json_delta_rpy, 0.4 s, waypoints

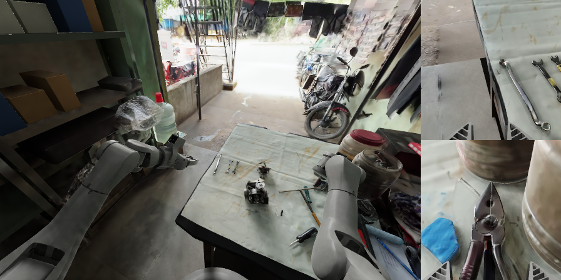R 572 -587 22, 42 -57 -71, -81 -59 0, 67. L 611 102 117, 61 -45 -65, -59 -80 0, 28. Base. Camera 53 26 649, 81 -1 -59, -1 -100 0

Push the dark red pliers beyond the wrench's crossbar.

{"right": {"position": {"x": -0.7, "y": 1.6, "z": -3.0}, "rotation": {"roll": 0.1, "pitch": -0.2, "yaw": 0.0}, "grip": 0.22}, "left": {"position": {"x": 0.1, "y": 0.1, "z": 0.1}, "rotation": {"roll": 0.0, "pitch": -0.1, "yaw": 0.0}, "grip": 0.24}, "base": {"forward": -0.1, "left": 0.0, "turn_left": 0.0}}
